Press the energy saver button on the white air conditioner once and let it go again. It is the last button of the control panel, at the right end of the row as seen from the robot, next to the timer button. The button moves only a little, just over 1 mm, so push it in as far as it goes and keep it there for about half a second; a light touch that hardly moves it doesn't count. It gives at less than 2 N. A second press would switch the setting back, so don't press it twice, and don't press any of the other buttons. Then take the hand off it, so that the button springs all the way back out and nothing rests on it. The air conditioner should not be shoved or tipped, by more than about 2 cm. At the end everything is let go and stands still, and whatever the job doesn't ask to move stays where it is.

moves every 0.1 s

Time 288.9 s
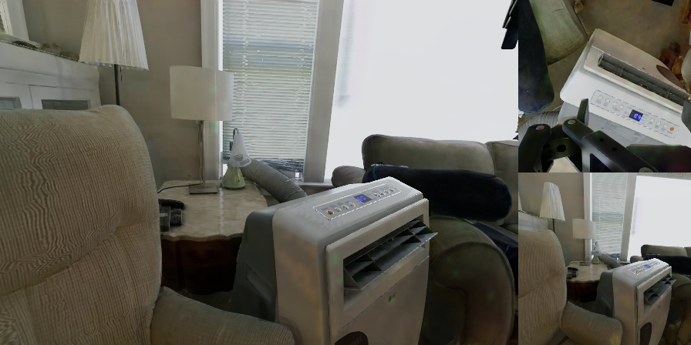C515 R623467381495600503454501411087e709408292

R493512505501503501460
R486524511501505501460
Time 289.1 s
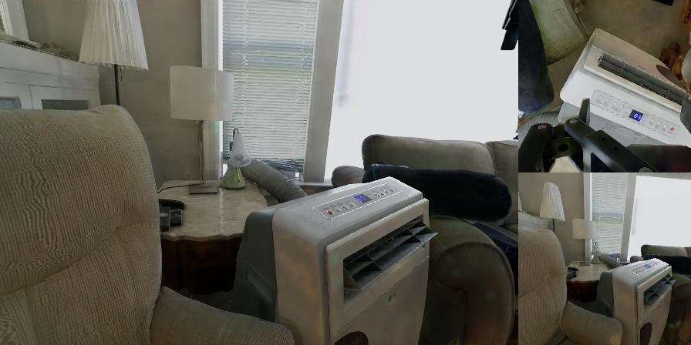C515 R622469381495600504454501411080e708408292

R480533515501507502460
R477539517501509502460
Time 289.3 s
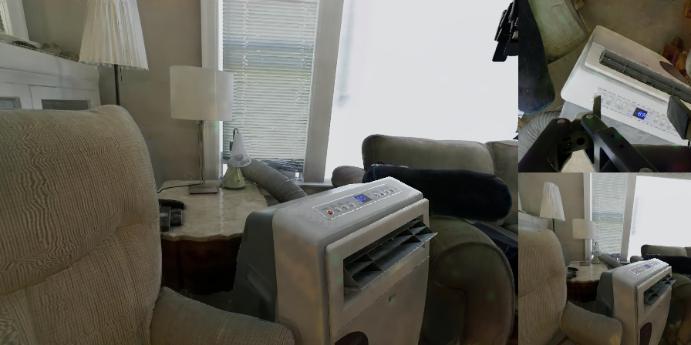C515 R620473383495600504451501413060e707407294

R476541518502510502460
R476539518502510502460
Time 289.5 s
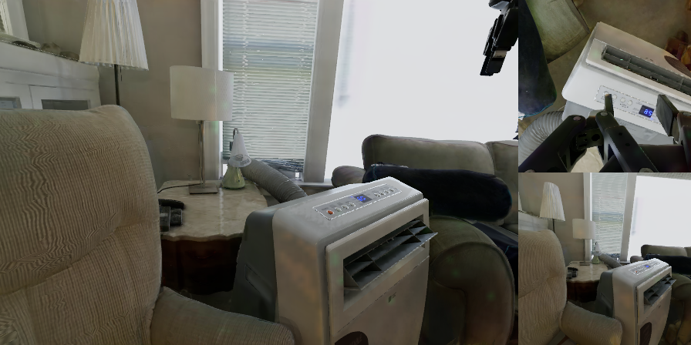C515 R616480386494600505448502415041e704405296

R476539517502510503460
R476539517502510503463
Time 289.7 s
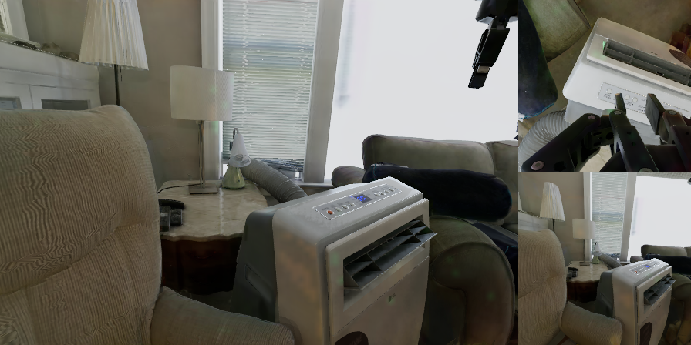C515 R613485388493600507445502417022e701403299

R478538517501510503473
R478540517501510503483
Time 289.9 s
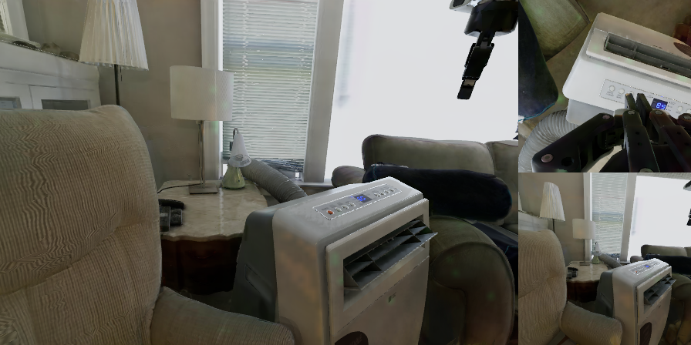C515 R610491391493599508441502419004e697401302

R478541517501510503492
R479540517502510503500
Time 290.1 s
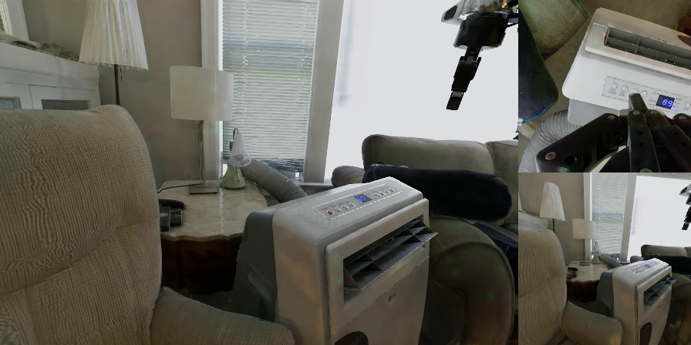C515 R607497393492599509438502422000e693399305

R480541516502510503500
R480542516501510503500
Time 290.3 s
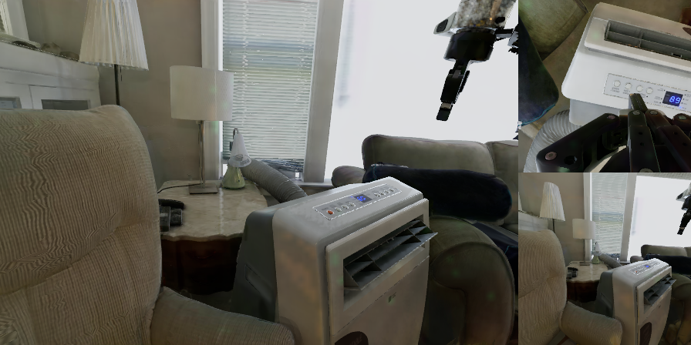C515 R604503395491599511435502424000e689398308

R481541515501510503500
R481542516501511503500
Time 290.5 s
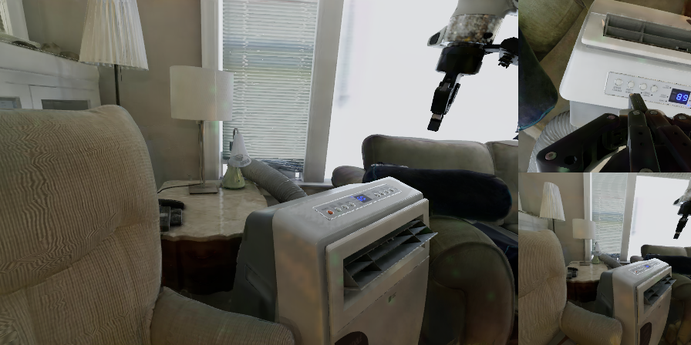C515 R602509397490599512432502427000e684396312

R482544516501511503500
R483543515501510503500
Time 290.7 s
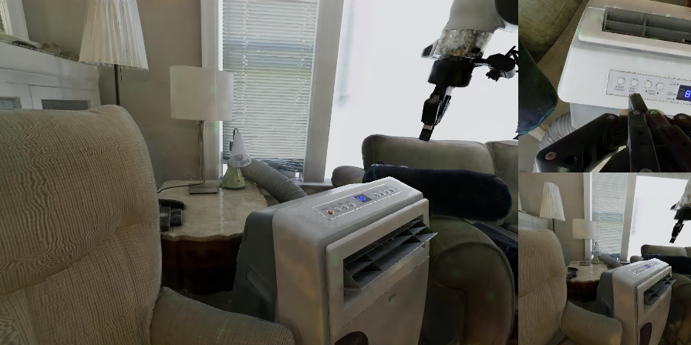C515 R599516400490599513428502430000e679396317

R484544514501510503500
R484544514502510503500
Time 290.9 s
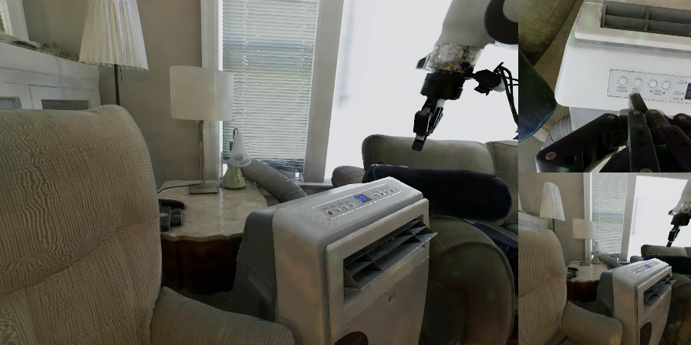C515 R597522401489598514426501433000e673396321

R485542513502510502500
R489532510501507502500
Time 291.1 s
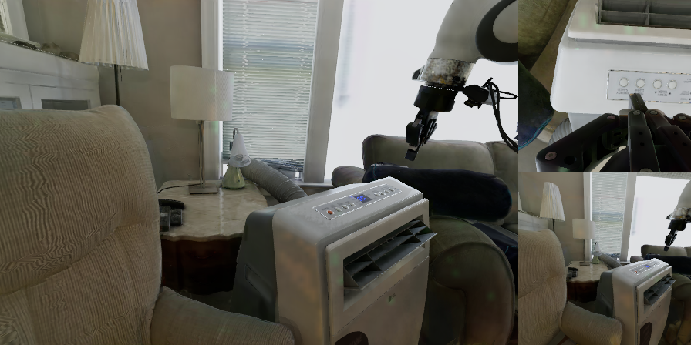C515 R595528403489598515423501437000e668396326

R492527509501505501500
R493521510501503501500
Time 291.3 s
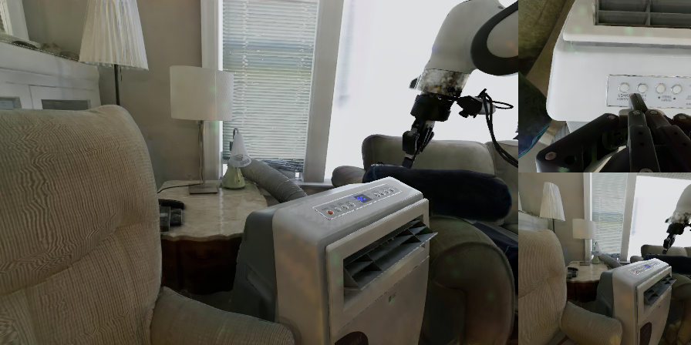C515 R595533403489598515422500438000e665397329

R493518510
R493516510
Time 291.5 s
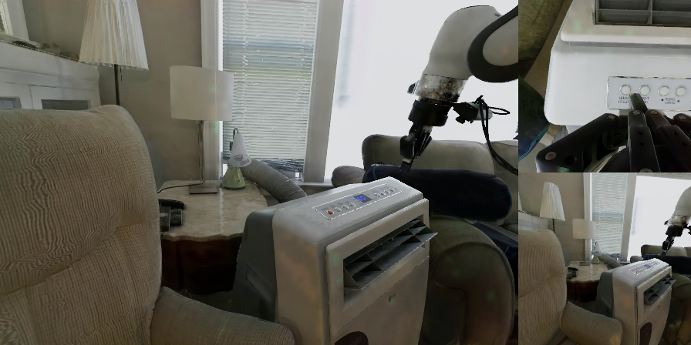C515 R594535404489598515421500438000e663397331

R494514509
R494512508
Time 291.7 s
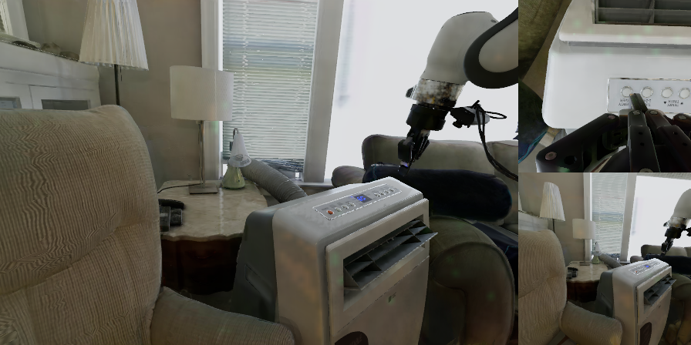C515 R594538404489598515421500438000e661398333

R494510508
R495509507
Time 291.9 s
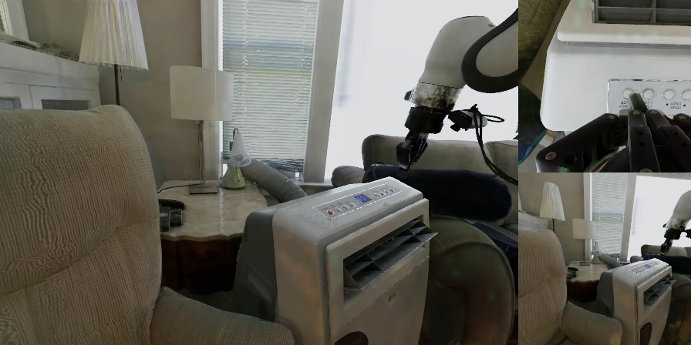C515 R594539405489598515421500438000e659398334

R495509507
R495508507
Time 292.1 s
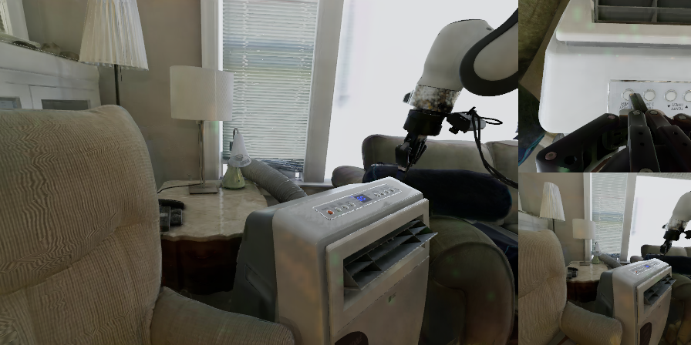C515 R593541405489598515421500438000e658399335

R496505506
R496503506
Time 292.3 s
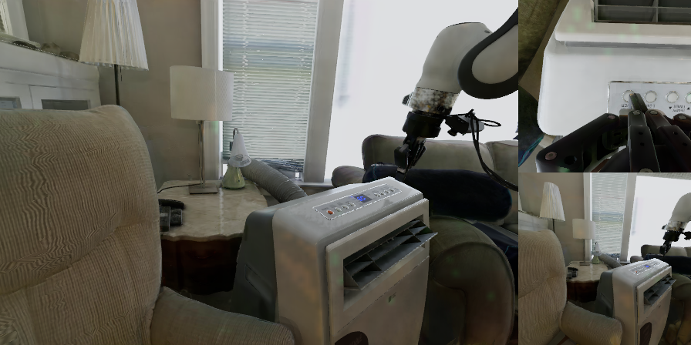C515 R593542405489598515421501438000e657399336

R496501505
R497499505
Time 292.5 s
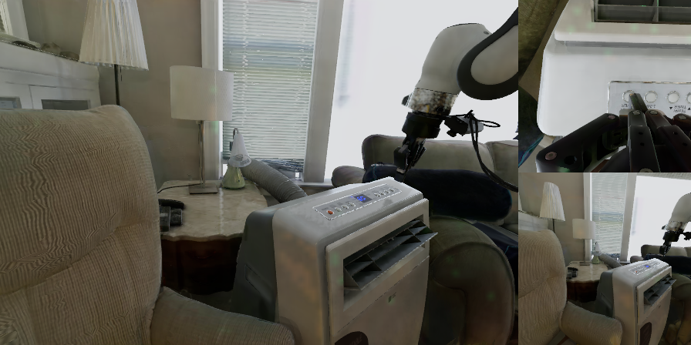C515 R593542405489598515421501438000e657399336

R497499504
R497499504
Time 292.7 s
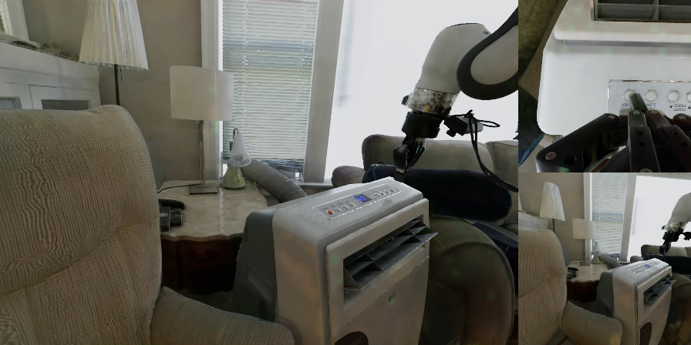C515 R593542406489598515421500439000e657399337

R498499503
R499500503
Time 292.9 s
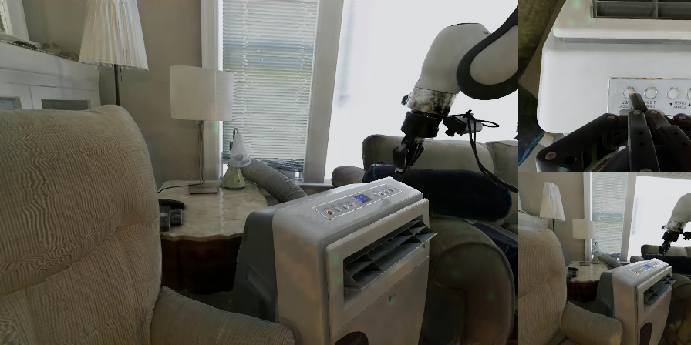C515 R592542406488598516421500439000e657399337

hold
hold
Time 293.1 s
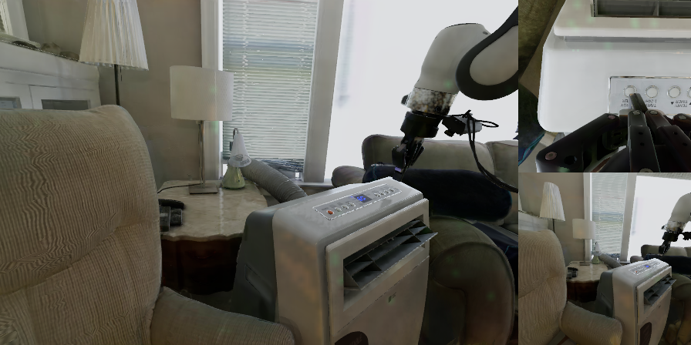C515 R592542407488598516421500439000e657399337

hold
hold
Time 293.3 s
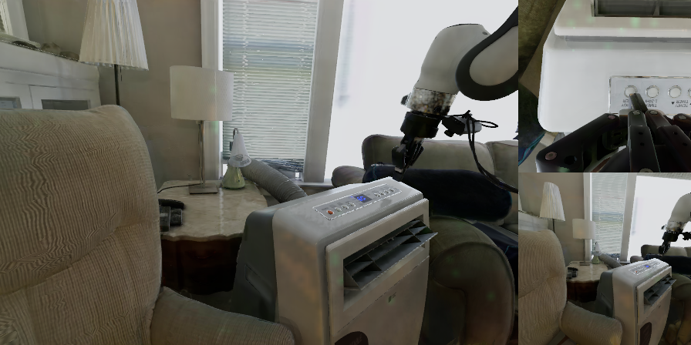C515 R592542407488598516421501439000e657399337

hold
R499505501
R499509502
R498514503
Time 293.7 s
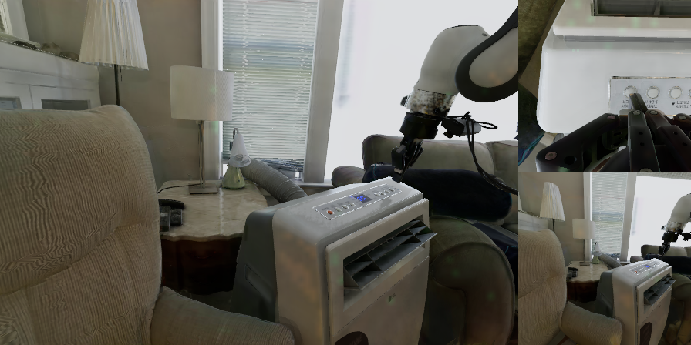C515 R592543407488598516421500439000e656400338

R498516504
R498513503
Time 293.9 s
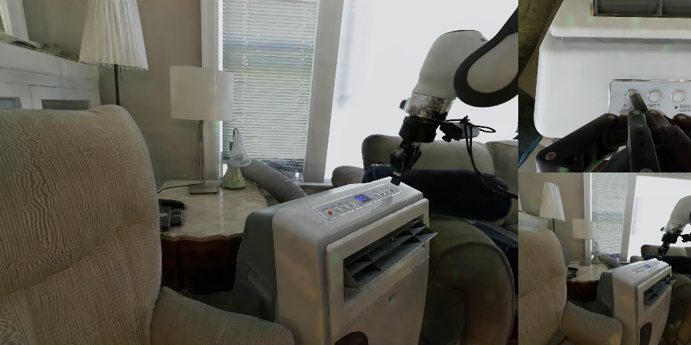C515 R592545407488598516421500439000e654401339

R499510503
R499507503
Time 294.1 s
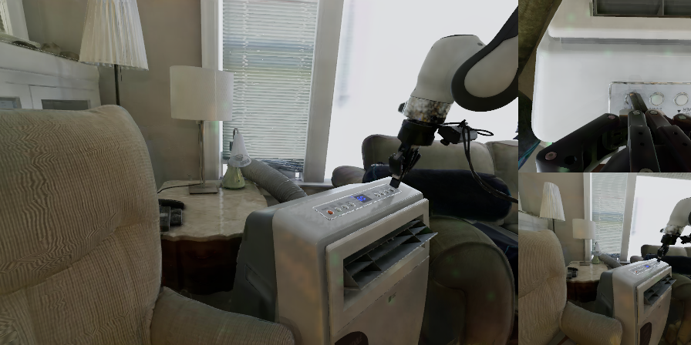C515 R592547407488598516421500439000e653401341

R499504502
R500502502
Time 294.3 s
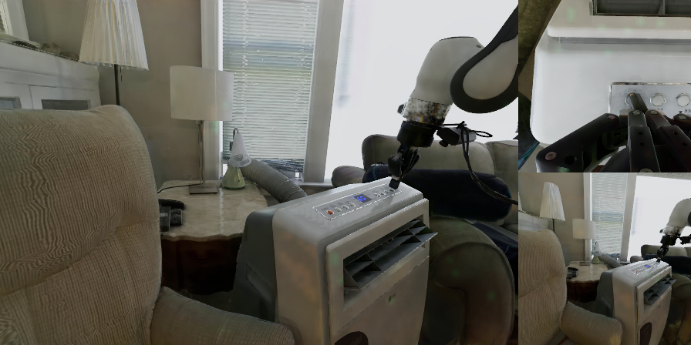C515 R591547408488598516421500439000e652402341

hold
hold
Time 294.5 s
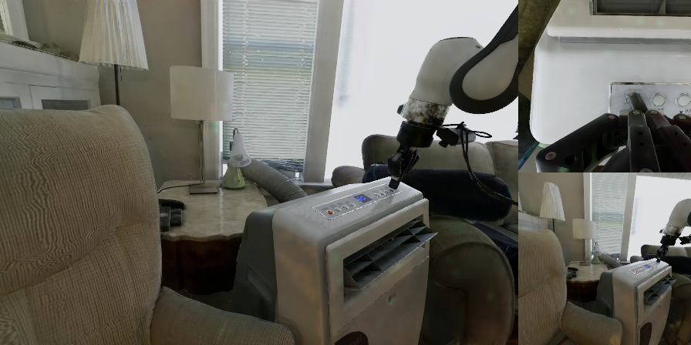C515 R591548408488598516421500439000e652402342

hold
R501500501
R500502501
R500503501
R500504501
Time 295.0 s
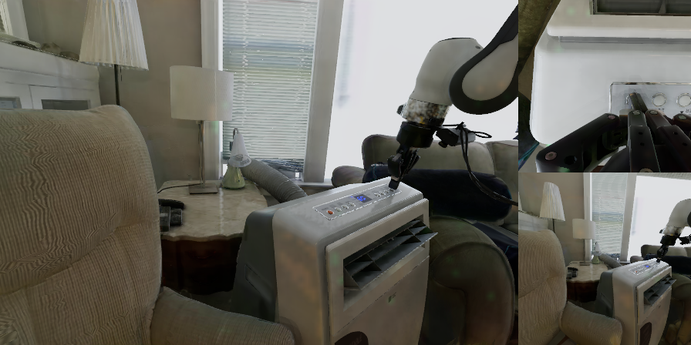C515 R591548408488598516421500439000e652402342

R500504501
R500504501
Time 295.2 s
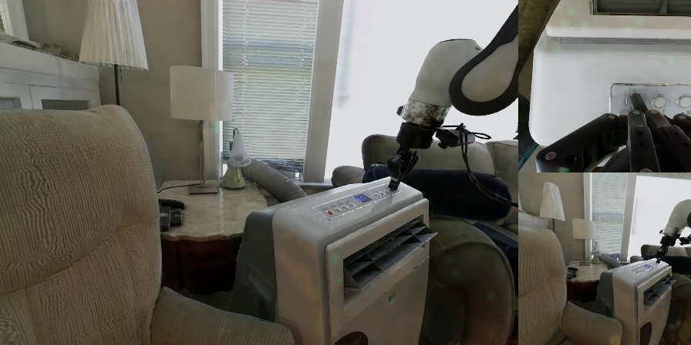C515 R591548408488598516421500439000e652402342

R500504501
R500504501
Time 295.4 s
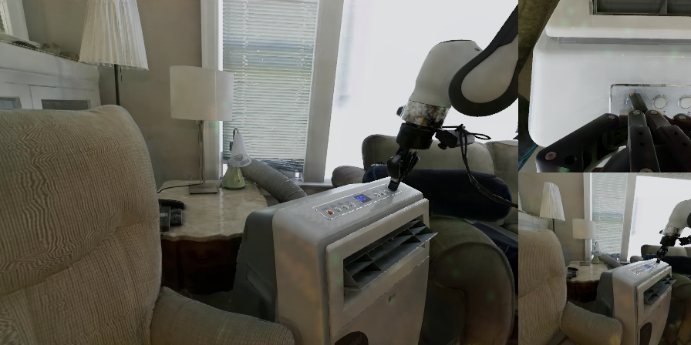C515 R591549408488598516421500439000e651402342

R500504501
R500505501
R500506501
R500507501
R500508501
R500508501
R500508501
R500508501
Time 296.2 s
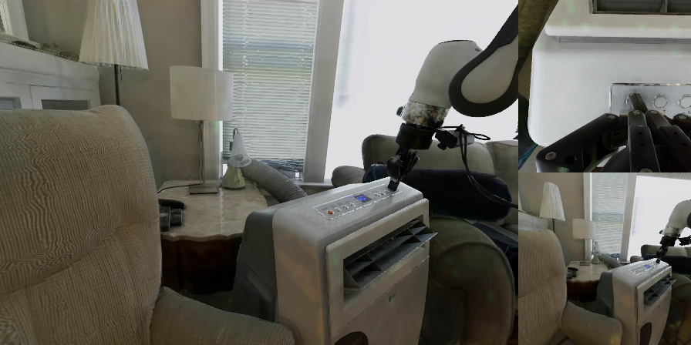C515 R591549408488598516421500439000e651402343

R500508501
R500508501
R500508501
R500508501
R500508501
R503486498500500500540
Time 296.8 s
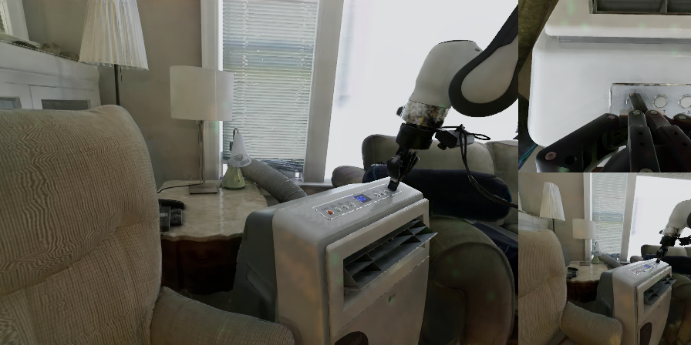C515 R591549408488598516421500439001e651402342

R505464494500500500540
R508442490500500500540
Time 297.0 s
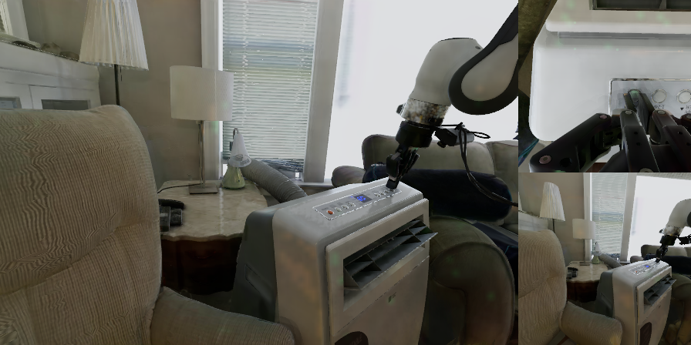C515 R591546409488598517421500439016e653401341

R512425485499500499540
R515422482499500499540
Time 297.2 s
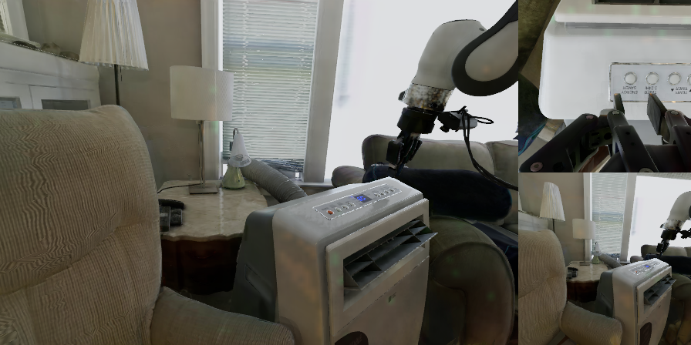C515 R591536409488598517420501440034e659399335

R516428479499500499540
R515452479499499499540
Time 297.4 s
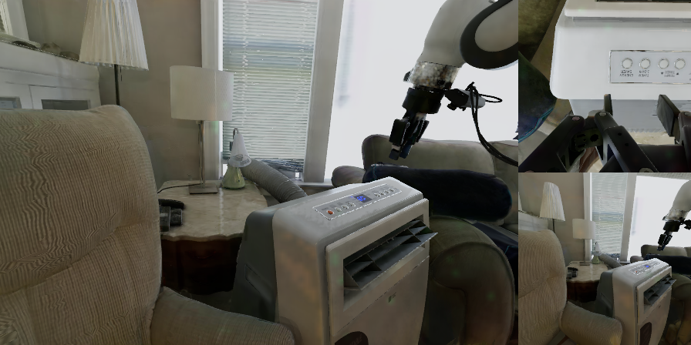C515 R592526408488598518420501440052e666396328

R514474481498499499539
R512491483498499499530
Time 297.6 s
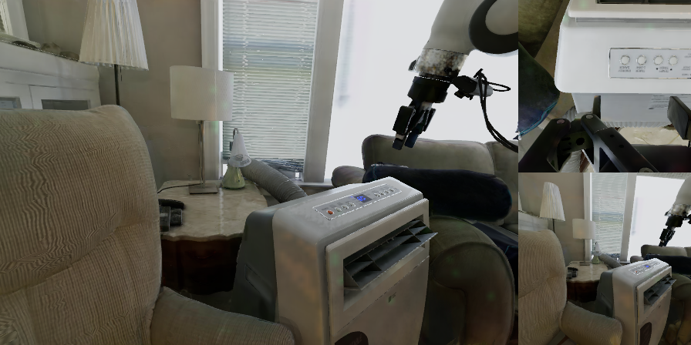C515 R593521407487598518420501440070e669396324

R509499486497499499521
R508500488497499499512
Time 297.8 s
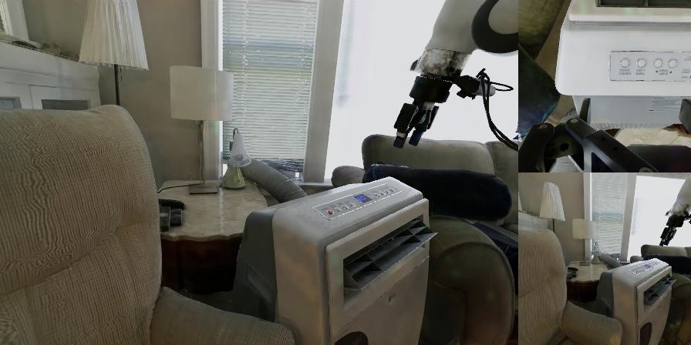C515 R593522406488598518420501440086e670396324

R506499489
R505497491
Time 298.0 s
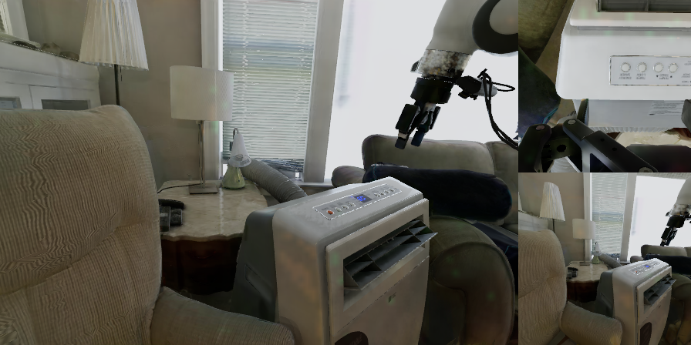C515 R594522405489598517420501440087e670396323

R503496493
R501497494
